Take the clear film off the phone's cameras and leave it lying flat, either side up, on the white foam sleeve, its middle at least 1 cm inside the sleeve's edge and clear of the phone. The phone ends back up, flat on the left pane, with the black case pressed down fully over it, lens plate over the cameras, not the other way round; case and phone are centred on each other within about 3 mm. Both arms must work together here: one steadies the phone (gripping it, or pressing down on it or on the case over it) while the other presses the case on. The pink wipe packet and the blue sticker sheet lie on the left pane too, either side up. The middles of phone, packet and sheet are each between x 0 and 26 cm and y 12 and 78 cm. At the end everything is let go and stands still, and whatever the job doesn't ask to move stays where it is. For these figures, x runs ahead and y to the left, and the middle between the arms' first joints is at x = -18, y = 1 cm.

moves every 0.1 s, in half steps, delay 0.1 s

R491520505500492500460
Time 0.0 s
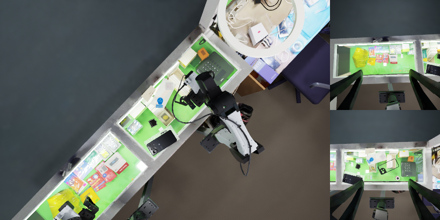C588 R533758279465589529569503573098 L412755154466587534571500571098

R481540509500484500460
R468562516501474501475
R458566520504468504495
R454562524508464506500
R449560528510462507500
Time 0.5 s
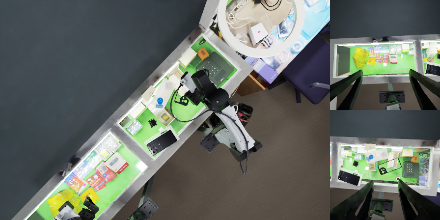C588 R531769280466591522562504579055 L412755154466587534571500571098

R446564531508460509500
R445570532508460509500
R457548524507468507500
R455546522508468509500
R454548524508466509500
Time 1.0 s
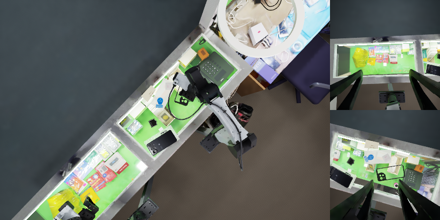C588 R524784284461591516545504589055 L412755154466587534571500571098

R450568522504462507500
R458554517503468506500
R458554517504468507500
R457554515505466509500
R453570517504462507500
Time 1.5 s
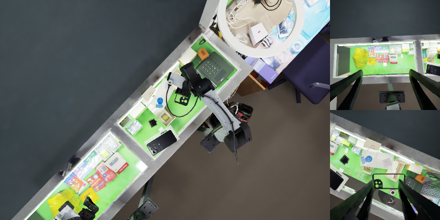C588 R519796288458590510530503595055 L412755154466587534571500571098

R460558510503468506500
R460558510504470507500
R457558510504468510500
R457564507503468509500
R462568503500470506500
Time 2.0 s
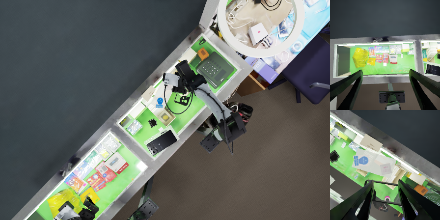C588 R514809291457590504515502599055 L412755154466587534571500571098

R467558500501474507500
R469546499501478507500
R475534496501482507500
R478530493500486506500
R483528491500488506500
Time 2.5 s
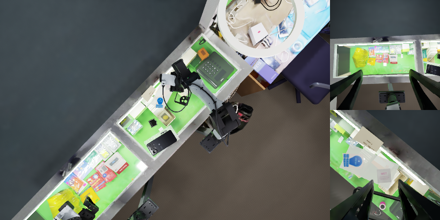C588 R510819294456590501504501600055 L412755154466587534571500571098

R486528488497490506500
R488528487496492504500
R488524487496492504500
R489524488496492504500
R489524485496492504500
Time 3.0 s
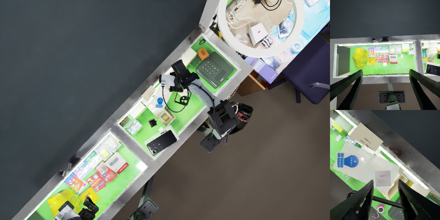C588 R510823294455589501503500600055 L412755154466587534571500571098

R489524485494494503500
R491518487494494503500
R491512487494494503500
R489510485494494503500
R492508486494494503500
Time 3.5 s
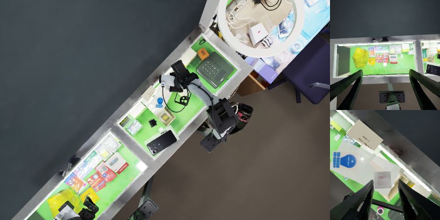C588 R509825294455589501502500600055 L412755154466587534571500571098

R492508486494494503500
R491508484494494503500
R492508486496494501500
R495506488
R499502493
hold
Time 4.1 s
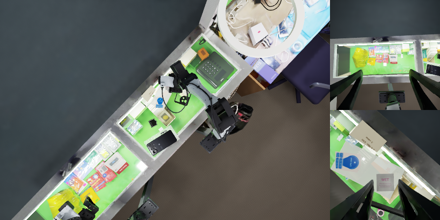C588 R508826292454589498500502600055 L412755154466587534571500571098

hold
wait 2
R508506503500502500500
R511508506500504500500
R514510509
R511510512
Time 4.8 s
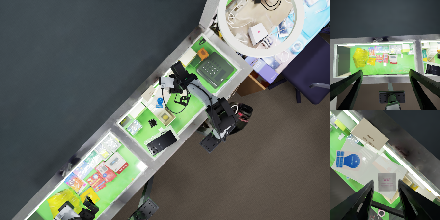C588 R509827291454589497499503600055 L412755154466587534571500571098

R505512512
R503512509
R497508506
R497504506
R500504506
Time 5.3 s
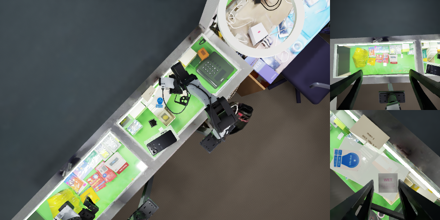C588 R509829291454589497499503600055 L412755154466587534571500571098

R504504507
R504504507
R505504506
R504504504
R503504503
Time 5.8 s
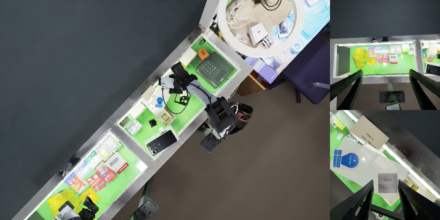C588 R508829291453588498499502600055 L412755154466587534571500571098

R503504503
R504504502
R504504502
R503504500
R503504500
R503504500
R503504500
R503504500
R503504500
R503504500500498497474
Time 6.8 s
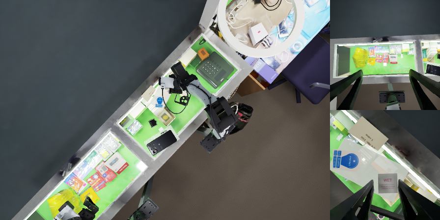C588 R508829292453588498500502600055 L412755154466587534571500571098

R503502500500498497474
R504502496497498497486
R504502496497498497489
R504502496499498499489
R503502497499498499489
R503484497
R503466497
R503444497
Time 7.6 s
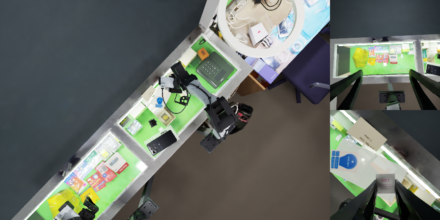C588 R508829292453588499500502600040 L412755154466587534571500571098

R501424499
R496426504
R490432510508498509490
R488438511511498512490
R484438515512498513490
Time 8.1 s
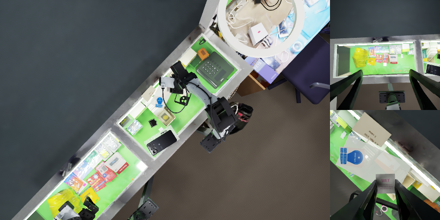C588 R511827290459591493501508600040 L412755154466587534571500571098

R482438519515498513490
R481438521515498513490
R482442519515498513490
R487458512511498512490
R493480504504498507490
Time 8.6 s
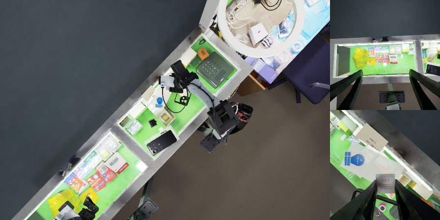C588 R509821292456590497500503600040 L412755154466587534571500571098

R494496500
R496502498
R496502498
R497502500
hold
